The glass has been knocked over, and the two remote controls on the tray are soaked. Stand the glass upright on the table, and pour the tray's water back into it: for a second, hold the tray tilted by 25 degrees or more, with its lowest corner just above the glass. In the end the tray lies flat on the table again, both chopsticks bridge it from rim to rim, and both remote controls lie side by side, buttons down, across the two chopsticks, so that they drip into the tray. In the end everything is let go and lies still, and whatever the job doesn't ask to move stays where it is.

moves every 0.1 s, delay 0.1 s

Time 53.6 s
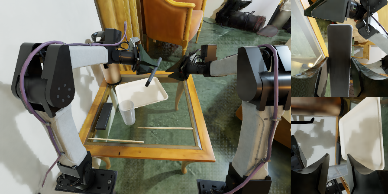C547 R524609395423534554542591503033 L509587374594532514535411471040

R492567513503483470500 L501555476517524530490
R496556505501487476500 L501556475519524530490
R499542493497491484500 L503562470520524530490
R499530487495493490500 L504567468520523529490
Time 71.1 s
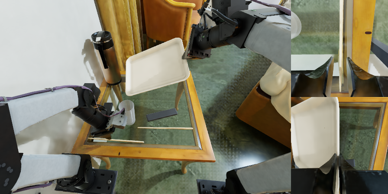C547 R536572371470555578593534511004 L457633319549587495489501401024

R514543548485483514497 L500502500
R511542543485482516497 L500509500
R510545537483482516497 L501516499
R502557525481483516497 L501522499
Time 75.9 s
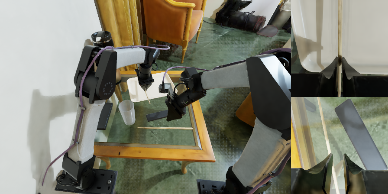C547 R518633337428569501524523594020 L494632389489591540597502524006

R499496487523484490500 L501499514508495501494
R504494502517492493500 L500499510506497502494
R506493507514496494500 L499499508505497503494
R507492510512498495500 L499499508505498503494
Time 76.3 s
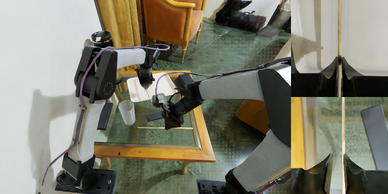C547 R516634329432573499509510599020 L495632391489589544596498528006

R507492508510498496500 L499499507504498503494
R506491507509498496500 L499500507504498503494
R506491507509498496500 L499499506504498503494
R505492505508499497500 L499498505503499502494
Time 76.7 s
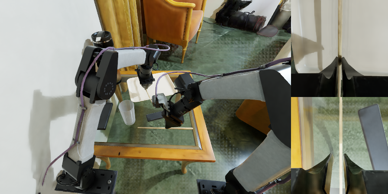C547 R516634330433574501508505600020 L495633392487588545596500529006

R503495502504499498500 L500497504
R502500500 L500497503
R501502499 L500497502
R501502498 L501498501
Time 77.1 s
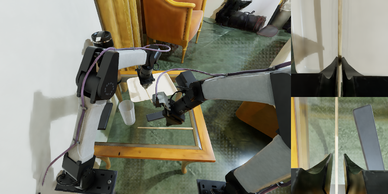C547 R517632332435575505507499600020 L495633393485587547596501529006

R500501498 L501498501
R500501498 L501498501
L501498501
L501498501
L501498501
L501498501
L501498501
L501498501
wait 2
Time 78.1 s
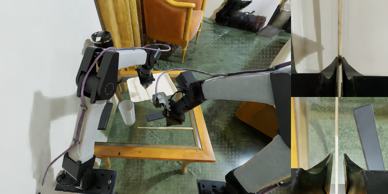C547 R517632332435576505507499600020 L495632393485587547596500529006

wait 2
R499504501 L499500502
R499508500 L498501504500502500494
R499517500 L495501509500504500494
R500524499 L492504513499506500494
R500527499 L491504515499507500494
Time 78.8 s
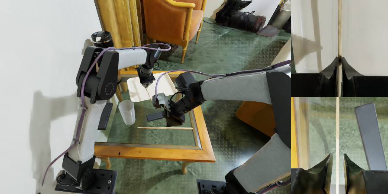C547 R518634331435576504507501600020 L495632394486587548596500528006

R499524502 L490504515499506499494
R497514505503500501500 L492503510499505499494
R497508506504500501500 L497503506499504499494
R497504505503500501500 L500503504500503499494
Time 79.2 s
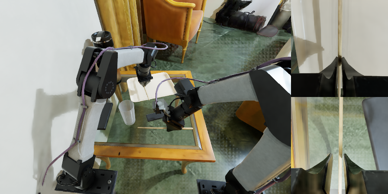C547 R518641330436577502507502600020 L493632398487587548597501524006

R498504503 L500504503
R499504502 L499507502
R499504501 L499511501
R500503501 L498514500
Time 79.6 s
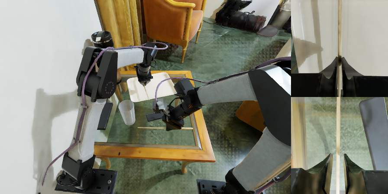C547 R518641331435576504507501600020 L493632399488586549597500523006

R500503500 L498518499
R500503499500501500480 L497519497497502500494
R501502499500501500480 L496518495496502501494
R501502497499500499492 L495516494496502501494
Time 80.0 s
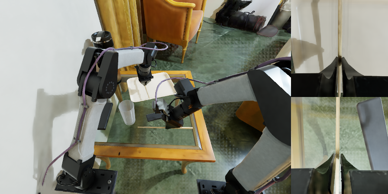C547 R517641332435576505506499600007 L494633400489585551597498523006

R502502496498500499495 L495514494496502501494
R502501496498500499495 L495513494496501501522
R502500496498500499495 L495513494496501501522
R503491495 L495512495497501500518
